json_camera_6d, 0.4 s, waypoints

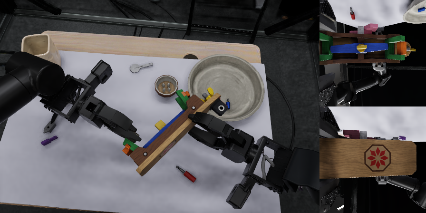R 64 34 637, -87 -44 20, -3 -36 -93, 76. L -43 74 615, 87 44 -21, -5 -35 -93, 82. Camera 759, 0 -41 -91
{"right": {"position": [0.064, 0.034, 0.637], "rotation": [-0.485, 0.822, -0.299, -0.035, -0.359, -0.933], "gripper": 0.076}, "left": {"position": [-0.043, 0.074, 0.615], "rotation": [0.484, -0.827, 0.287, -0.049, -0.353, -0.934], "gripper": 0.082}}

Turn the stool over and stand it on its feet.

{"right": {"position": [0.064, 0.034, 0.636], "rotation": [-0.487, 0.820, -0.301, -0.028, -0.359, -0.933], "gripper": 0.034}, "left": {"position": [-0.051, 0.075, 0.622], "rotation": [0.486, -0.823, 0.295, -0.035, -0.355, -0.934], "gripper": 0.082}}
